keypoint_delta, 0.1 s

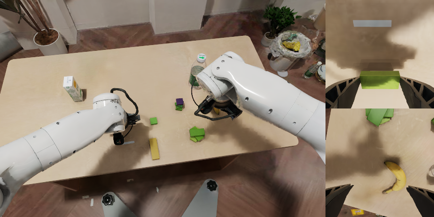R 214 626 355, 28 94 20, -58 0 82, 79. L -152 730 335, -6 94 33, -99 0 -17, 55. Camera 772, 1 88 48, 100 -1 0

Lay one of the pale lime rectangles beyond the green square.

R500500500500500500500500500 L526494520508500502491501500
